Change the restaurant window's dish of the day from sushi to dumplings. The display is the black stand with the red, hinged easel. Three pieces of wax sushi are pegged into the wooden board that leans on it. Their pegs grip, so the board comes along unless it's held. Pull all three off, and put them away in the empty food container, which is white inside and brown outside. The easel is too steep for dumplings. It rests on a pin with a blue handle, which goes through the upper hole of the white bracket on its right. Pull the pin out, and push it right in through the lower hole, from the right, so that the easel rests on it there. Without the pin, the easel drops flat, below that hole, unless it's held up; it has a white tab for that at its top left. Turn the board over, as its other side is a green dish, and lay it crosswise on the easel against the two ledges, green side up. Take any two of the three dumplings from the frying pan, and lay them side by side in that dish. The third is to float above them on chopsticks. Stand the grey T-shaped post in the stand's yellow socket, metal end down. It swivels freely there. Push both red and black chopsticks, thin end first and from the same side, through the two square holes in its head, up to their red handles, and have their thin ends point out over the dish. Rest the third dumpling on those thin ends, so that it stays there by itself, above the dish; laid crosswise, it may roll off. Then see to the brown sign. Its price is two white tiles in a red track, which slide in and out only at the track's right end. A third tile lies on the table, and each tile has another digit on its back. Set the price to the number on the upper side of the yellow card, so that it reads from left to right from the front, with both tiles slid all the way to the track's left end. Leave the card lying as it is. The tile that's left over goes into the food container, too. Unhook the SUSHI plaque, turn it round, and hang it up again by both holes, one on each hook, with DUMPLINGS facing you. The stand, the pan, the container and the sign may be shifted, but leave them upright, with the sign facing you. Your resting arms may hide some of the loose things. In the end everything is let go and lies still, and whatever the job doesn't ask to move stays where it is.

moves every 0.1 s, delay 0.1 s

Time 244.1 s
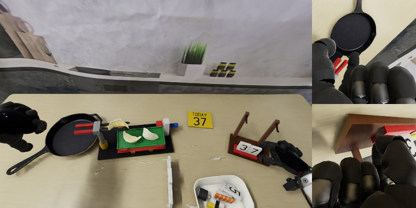C546 R590641328426560531462501407000e586588209 L412595314492600500499500600033e401587210

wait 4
R502488489499500500514
R506476478499500499505
R497467478499497493500
R484465483498494488500
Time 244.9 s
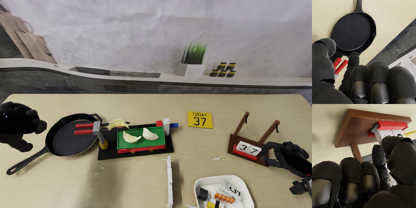C546 R590634322428563528464500407001e588585202 L412595314492600500499500600033e401587210

R473464489498492486510
R469467491497492484510
R466469493498492483509
R464470494498492483506
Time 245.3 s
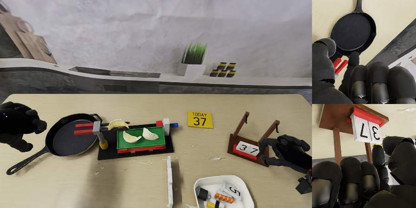C546 R578621318442580517475502403009e592581194 L412595314492600500499500600033e401587210

R464475493497493485508
R465479494498494486506
R474486496499496489500
R472487496499497489507
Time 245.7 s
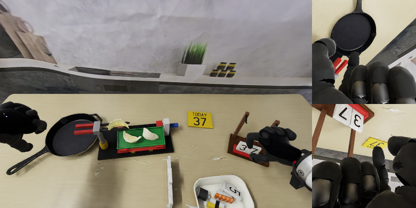C546 R565614315459591510483503402016e594579193 L412595314492600500499500600033e401587210

R468487495499498486506
R470488496500497490500
R470491496500497490507e506499514
R468493496499499486507e504502521
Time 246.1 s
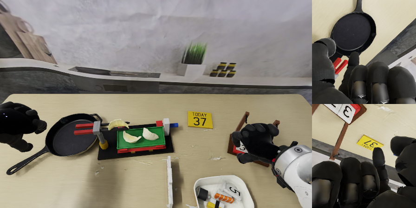C546 R555611313477597507485504401024e595579197 L412595314492600500499500600033e401587210

R469492496500498490500
R468493496500497490506
R466496495499499486506
R468495496500498491500
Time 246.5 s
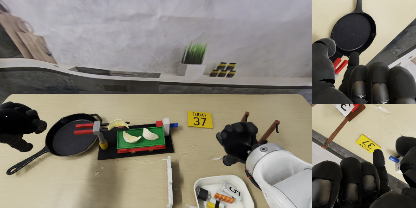C546 R543609311497600506486505401031e593582206 L412595314492600500499500600033e401587210

R467497496500497491507
R467500495499498486506
R470501495498498491500
R471503496498498490507
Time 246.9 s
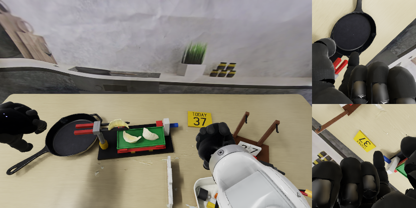C546 R531608309512599505490506401036e585588216 L412595314492600500499500600033e401587210

R470506495498498485507
R473505495499497490500
R474507496498497490506
R471510495497498485506
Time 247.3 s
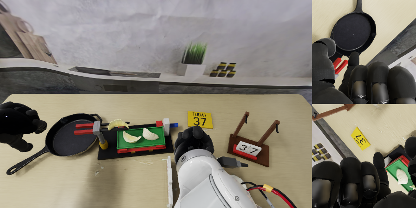C546 R522610307530595503493506400045e575592223 L412595314492600500499500600033e401587210

R476508496498497490500
R479510496498497491506
R480511496498498488506e468507500
R476511495497498489500e465508496
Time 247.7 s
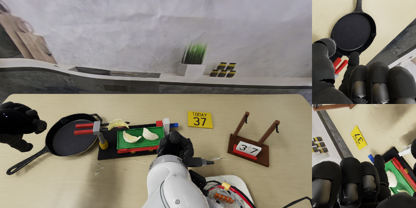C546 R512613306546589503498505400052e565594227 L412595314492600500499500600033e401587210

R488510495497499495500
R492508497498499496506
R491508497499499494506
R489507497499499494500e479504490
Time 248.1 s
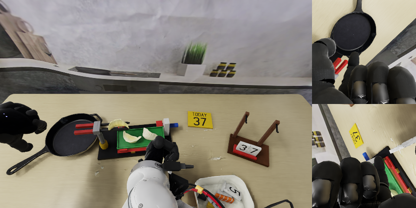C546 R506616304554584501499502400057e556596226 L412595314492600500499500600033e401587210

R492506498499499495500e479504486
R494508497498500497500
R496507498498500497500
R495505498498500497500
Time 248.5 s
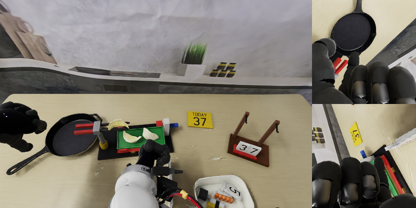C546 R503618303559581501501501400057e549596223 L412595314492600500499500600033e401587210

R494504499499500497500e484501489
R496504500500499497500e485502486
R499507497
R502504499
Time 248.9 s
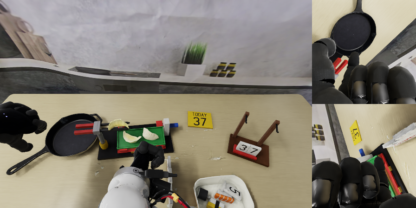C546 R501619303562579501502500400057e546597221 L412595314492600500499500600033e401587210

hold
hold
hold
hold
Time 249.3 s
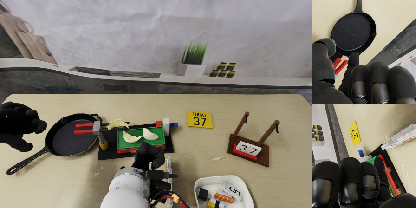C546 R502619303562579501501500400057e547597220 L412595314492600500499500600033e401587210

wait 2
R507510499
R514521498499501500500
R517523498
R514519498e507501488
R512517499e506501488
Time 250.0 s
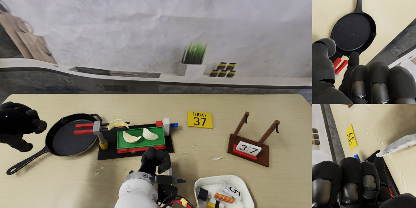C546 R507627303562579501501500400057e550597218 L412595314492600500499500600033e401587210

R512519498
R508511499500501500460
R503505499500501500460
R501502499500500500463
